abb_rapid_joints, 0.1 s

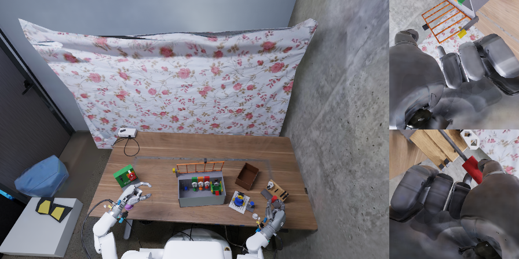R joints -102 -3 11 -129 -11 -4 -43, 374 -444 182, 96 0 -30, 0 100 -1, 18, tips -49 -147 232, -48 -174 232, -22 -137 133, -3 -139 130, 16 -145 125. L joints 85 4 -41 -128 -14 -2 -56, 360 254 302, 10 -96 -25, 97 15 -19, 40, tips -78 138 222, -77 188 222, -35 144 124, -15 144 123, 4 153 118. Camera -81 -19 1332, 65 3 -76, 3 -100 -2
T_ROB_R: MoveAbsJ [-102.0,-2.7,10.5,-128.9,-11.4,-4.4,-43.2], vmax, fine, tool0;
T_ROB_R: g_MoveTo 18.4;
T_ROB_R: Set_thumb [-49.1,-147.2,231.9];
T_ROB_R: Set_index [-48.0,-174.4,232.5];
T_ROB_R: Set_middle [-21.8,-137.1,133.3];
T_ROB_R: Set_ring [-2.8,-139.1,130.1];
T_ROB_R: Set_little [16.1,-145.4,124.6];
T_ROB_L: MoveAbsJ [85.1,3.8,-40.7,-128.0,-14.1,-1.7,-56.4], vmax, fine, tool0;
T_ROB_L: g_MoveTo 39.7;
T_ROB_L: Set_thumb [-77.5,138.4,221.5];
T_ROB_L: Set_index [-76.9,187.5,221.8];
T_ROB_L: Set_middle [-35.1,143.8,124.1];
T_ROB_L: Set_ring [-15.3,144.2,123.4];
T_ROB_L: Set_little [4.4,152.7,117.5];

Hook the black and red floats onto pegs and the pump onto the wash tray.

T_ROB_R: MoveAbsJ [-99.0,-1.5,12.6,-127.4,-11.4,-6.9,-41.9], vmax, fine, tool0;
T_ROB_R: g_MoveTo 0.0;
T_ROB_R: Set_thumb [-49.0,-146.7,232.0];
T_ROB_R: Set_index [-47.7,-173.6,232.2];
T_ROB_R: Set_middle [-21.7,-137.1,133.4];
T_ROB_L: g_MoveTo 41.3;
T_ROB_L: Set_thumb [-77.4,138.9,221.5];
T_ROB_L: Set_index [-76.6,186.9,221.7];
